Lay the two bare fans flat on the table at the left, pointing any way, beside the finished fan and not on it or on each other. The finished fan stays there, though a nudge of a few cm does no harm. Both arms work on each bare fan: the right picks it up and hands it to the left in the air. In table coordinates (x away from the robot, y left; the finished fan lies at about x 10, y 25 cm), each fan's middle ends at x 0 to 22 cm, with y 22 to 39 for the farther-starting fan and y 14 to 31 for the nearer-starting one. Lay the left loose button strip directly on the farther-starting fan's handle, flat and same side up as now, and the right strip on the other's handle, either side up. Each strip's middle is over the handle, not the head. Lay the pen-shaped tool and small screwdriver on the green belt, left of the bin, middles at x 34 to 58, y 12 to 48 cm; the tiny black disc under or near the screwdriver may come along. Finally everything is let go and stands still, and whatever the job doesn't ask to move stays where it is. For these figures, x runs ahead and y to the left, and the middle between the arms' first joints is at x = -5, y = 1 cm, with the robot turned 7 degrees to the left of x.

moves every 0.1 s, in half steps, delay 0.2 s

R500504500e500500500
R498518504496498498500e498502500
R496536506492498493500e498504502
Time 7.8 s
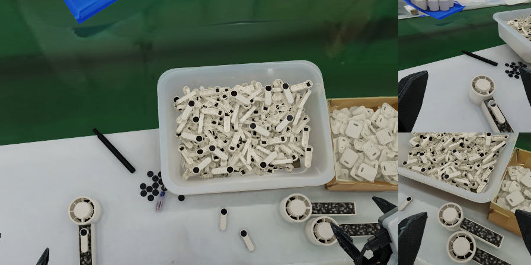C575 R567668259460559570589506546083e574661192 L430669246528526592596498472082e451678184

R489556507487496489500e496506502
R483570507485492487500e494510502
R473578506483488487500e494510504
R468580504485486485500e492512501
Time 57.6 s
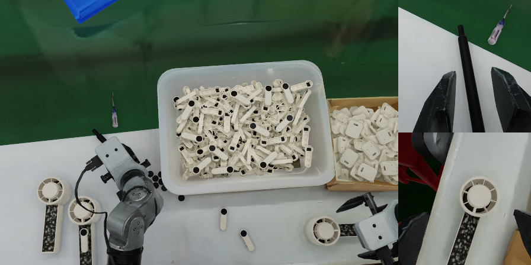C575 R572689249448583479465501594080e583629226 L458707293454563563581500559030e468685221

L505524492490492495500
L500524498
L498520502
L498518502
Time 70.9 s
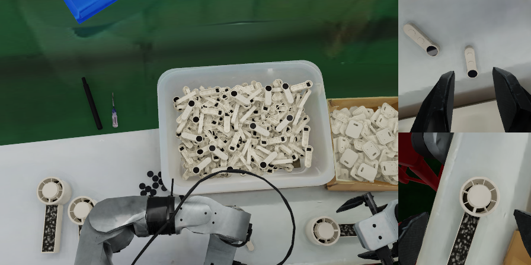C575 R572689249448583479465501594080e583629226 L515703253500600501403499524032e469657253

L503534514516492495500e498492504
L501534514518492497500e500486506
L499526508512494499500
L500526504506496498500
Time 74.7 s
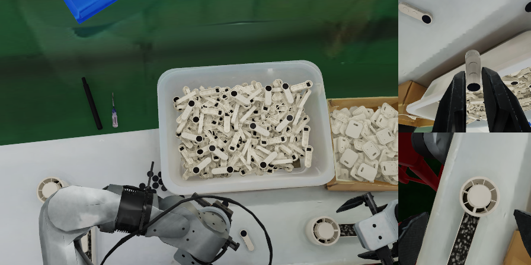C575 R572689249448583479465501594080e583629226 L513688259518595525419500558012e461633257

L500498506
L500498506
L500498506
L500498506
L500498506
L500498506
L500498506
L502498504
L502498504
L502496506500498498490e496500500
L503492512499496490490e484508497
L500486526496492480490e464518493
L493482542494488469490e445530486
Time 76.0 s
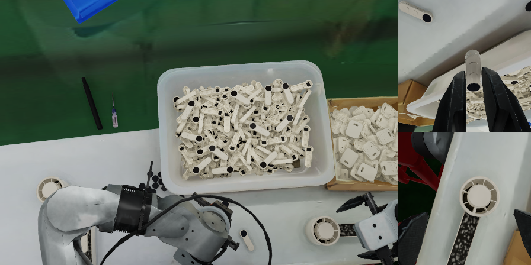C575 R572689249448583479465501594080e583629226 L513688260519595525419501558012e461633257

L479478561499484464490e430536477
L456478573503480464490e420538464
L426482579506476468490e414538449
L390490578508474477490e413534435
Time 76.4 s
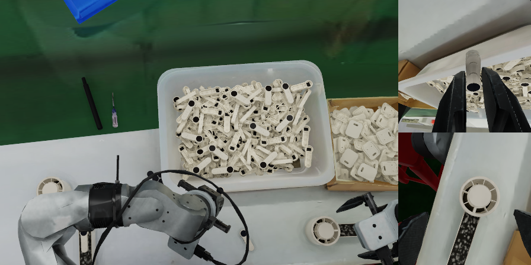C575 R572689249448583479465501594080e583629226 L511686265531592523416516551012e451638254

L355500567509470489490e415526424
L326508547508470501490e422512414
L308512520503470512490e433498409
L300512491498472522490e445486410
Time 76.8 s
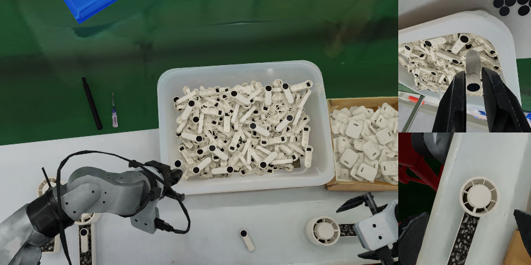C575 R572689249448583479465501594080e583629226 L488687279538586533410528533012e434644241

L304508467492472527490e458476413
L317498448490476531490e470466422
L342490440486478529490e481462434
L368484440486482527490e488464447
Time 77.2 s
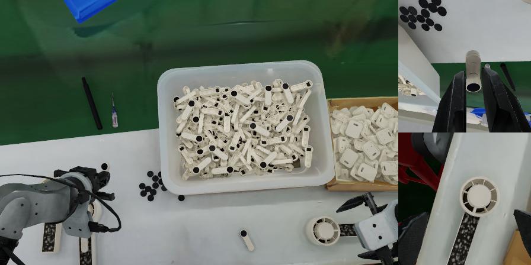C575 R572689249448583479465501594080e583629226 L453690276520592535402515514012e424642225

L403482451486486521490e495470464
L438486465491492513490e498480478
L469492482495496508490e499490488
L485500491
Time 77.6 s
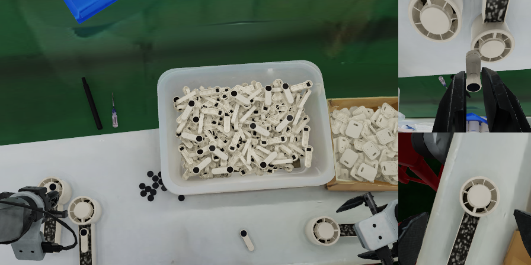C575 R572689249448583479465501594080e583629226 L433688267503596529400502504012e422637216

L492500495
L492502493
L492502493
L492502495
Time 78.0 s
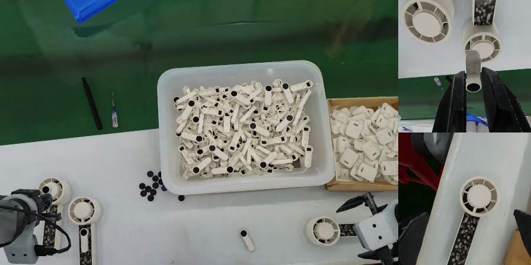C575 R572689249448583479465501594080e583629226 L431687266502596528400501504012e422636215

L492502495
L494502496
L494502496
L494502496
L494502496
L494502496
L494502496
L494502496
L494502496
R504508502500506500473 L493512489496498500490
R508518503500512498473 L489522481494496502490
R512526505500518498484 L488528477492496501490
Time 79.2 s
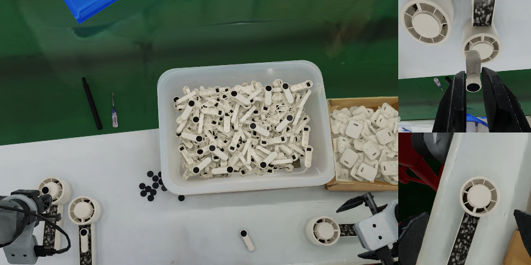C575 R572689249448583479465501594080e583629226 L430687265501596528400500504012e422636215

R512528503500518498500 L488526477492498501490
R510522501500512498500 L491516485
R510520503500512498500 L489518483494498502490
R510524503500514496500 L489522481494498504490
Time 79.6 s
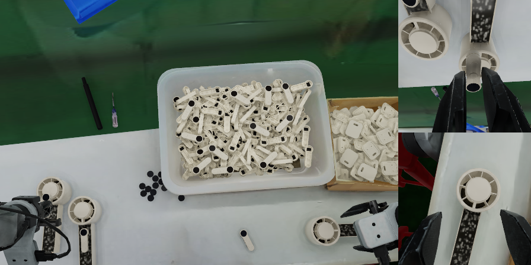C575 R573693249447583485474501596054e584631226 L429691262502597524400502502012e422636214

R512528501500518496500 L488528475492498503490
R514530501498518496500 L488528475492498503490e501490492
R510522501498512498500 L489518481494498502490e500488494
R510522501500514498500 L490522477492498501490
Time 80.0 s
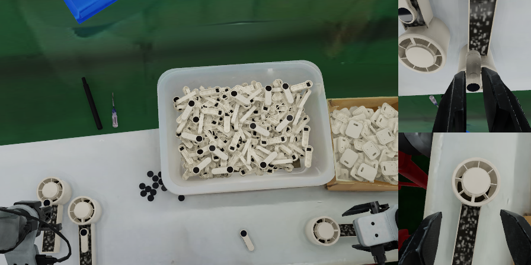C575 R575697250447584490482501598054e584632226 L429695260502598521400502501012e422637213

R512522503500516498500 L490526475490498501490
R512528501500518498500 L486530471490498503490
R514528505500520498500 L488532471490498503490
R510520501500514498500 L490524479492498501490
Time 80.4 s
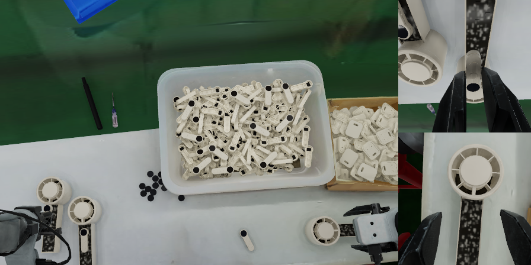C575 R576701250447585494490501599054e584635226 L428698257502598518400501501012e422636213

R506522500500508498500 L493516487
R504528498 L495514490
R502536496 L495516490
R502536496 L493518491
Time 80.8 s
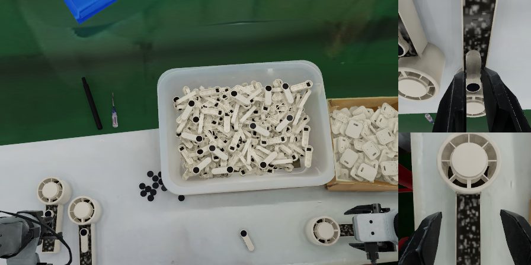C575 R577705251448585498497500600054e584638226 L427701255502599515400502501012e421637212

R504526494 L495518492
R504520494 L495516492
R504512494498500498460 L493512489498498502522
R502508496498500500460 L493510489498498502522
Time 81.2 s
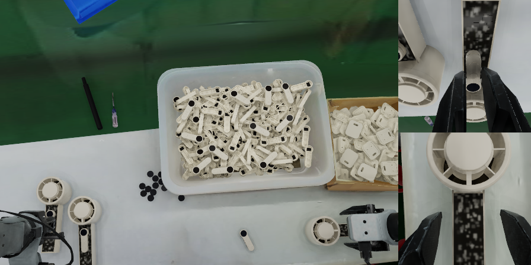C575 R577710251448585498498500600054e583643227 L428703255502599515400502501012e421638213

R502504496498500500472 L493506489498498502517
R502502498500500500486 L493504491
R500502498500500500486 L493504491
R500502496500500500486 L493504489
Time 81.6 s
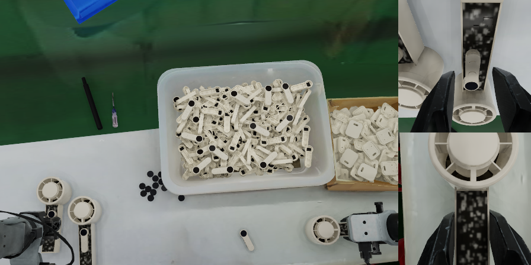C575 R577711251448585498497501600027e583644227 L427704255502599516400502500032e421638212

R500502496 L493504489
R496492500 L493492489
R492482503 L493480489
R488476505 L495476490
R486478503 L500474500500498500540
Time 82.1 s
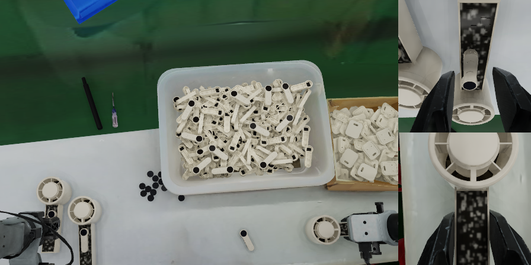C575 R577710251448585498497500600027e583643227 L426704255501599516400501500032e421638212

R484482499 L501476508506496500540
R484482499498502500490 L499474514508494501536
R482480501 L499474516510492501518
R486486501 L499482510506494500507
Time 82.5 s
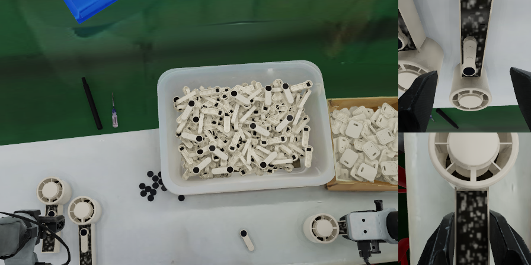C575 R575706252448586498498501600027e584637227 L427699256501598518400501500069e422635212

R486486499 L497480512508494501500
R486486499 L499478514510494501500
R486480501 L499474518512492501500
R482480501500502500490 L501474518512492501500
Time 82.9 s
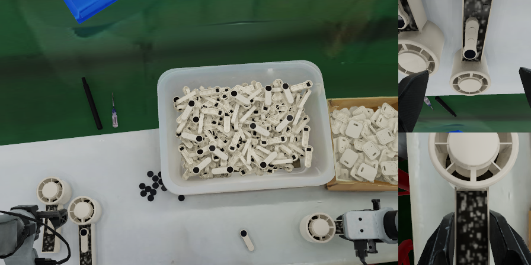C575 R573703252448586498499501600027e584633226 L427695259500597523400501497081e422633211

R486486501 L499482510506494500500
R492492501 L498490504
R494498502
R500498504 L498502496
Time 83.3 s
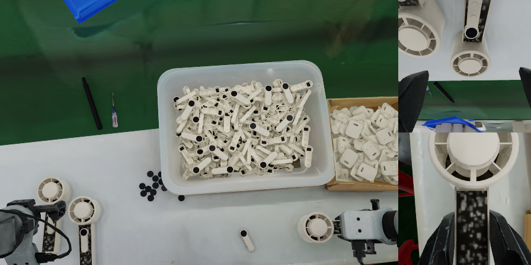C575 R571701252449586498500502600027e584629225 L427691262499595530400501494081e422631210

R500496504 L500502496
R500498502 L498502496
R498498504 L498502496
R498498504 L498502496
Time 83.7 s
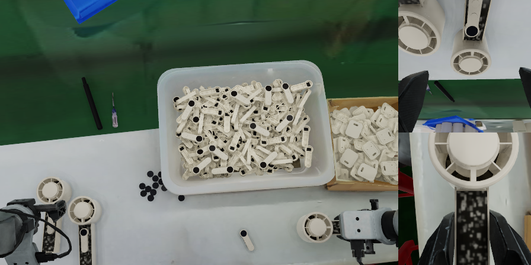C575 R570701252449586499500502600027e584629225 L427691262499595530400501494081e422631210

L498502496
L498500496
L498502496
L498502496
L498502496
L498502496
R498500502e500502500 L498502496
R488502503500498502490e500504502 L498502496
R474506504498496504490e500506504 L498502496
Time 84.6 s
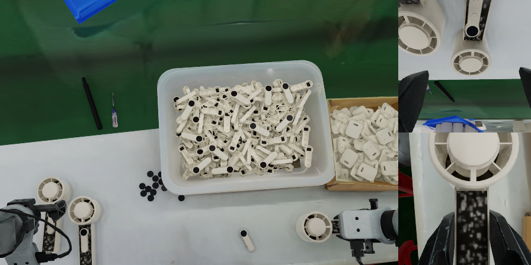C575 R570700252448586499500501600027e584629225 L427691262499595530400501494081e422631210

R456512505494494506490e499510508 L496502496
R437514507491492507490e499514510 L498502496
R427514507491490507490e499516512 L498502496
R419510504491486507490e499516514 L498502496
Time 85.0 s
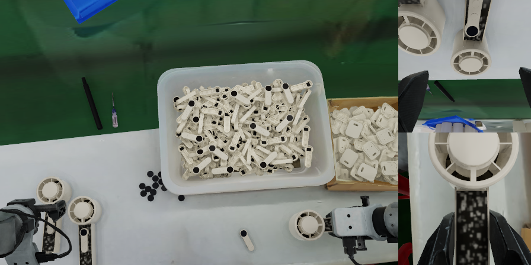C575 R567701253447585497498502600027e584629226 L427691262499595530400501494081e422631210

R412506503494482506490e497518516 L498502496
R406500501494480504490e497518518 L498502496
R406494499496478500490e497518518 L498502496
R406486499502476498490e495518520 L498502496
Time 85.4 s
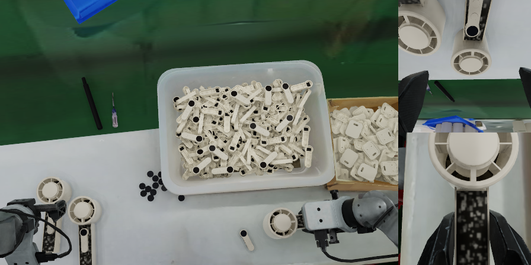C575 R552703255444582489490506599027e583632228 L427691262499595530400501494081e422631210

R412482495506474496490e495516520
R418476496510474497490e493516519
R424472494512476495490e493516519
R432470495514476495490e493516519
